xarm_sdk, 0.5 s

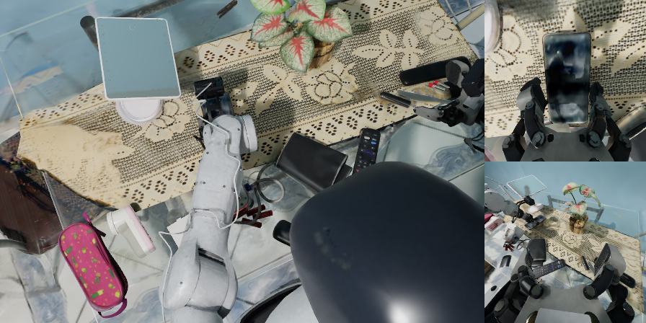R 354 -436 280, 88 39 -26, 40 -92 -2, 120. L 584 -63 38, 50 -13 -86, -26 -97 0, 82. Camera 116 134 1200, 29 -16 -94, -49 -87 0
right.set_servo_cartesian([353.8, -436.0, 279.5, -175.5, -74.6, 18.9])
right.set_gripper_position(850)
left.set_servo_cartesian([583.8, -63.4, 37.8, -179.9, -30.9, -15.2])
left.set_gripper_position(583)

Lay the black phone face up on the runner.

left.set_servo_cartesian([583.9, -62.9, 12.8, -180.0, -30.8, -15.1])
left.set_gripper_position(297)
